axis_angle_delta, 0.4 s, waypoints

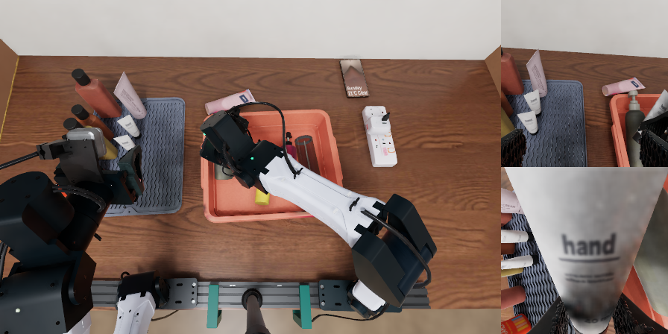R 351 118 170, 50 45 -74, -14 -80 -58, 29. L 247 260 354, 91 -6 -41, -2 -100 8, 71. Camera 53 30 802, 36 -1 -93, 1 -100 2

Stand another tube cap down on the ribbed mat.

right position: -0.7 11.3 -3.4; rotation: -0.27 -0.88 0.40 34.1; gripper: 0.0
left gripper: 7.2
